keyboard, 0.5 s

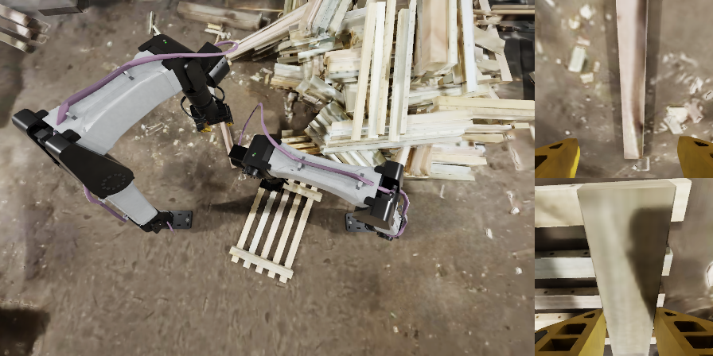R 39 540 75, 23 97 -10, 36 1 93, 30. L -176 488 265, -1 100 -2, 96 1 29, 61. Camera 606, -1 99 16, 100 1 0

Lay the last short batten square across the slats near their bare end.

R> d1 f31 w3 x14 L> d5 f50 w5 x4
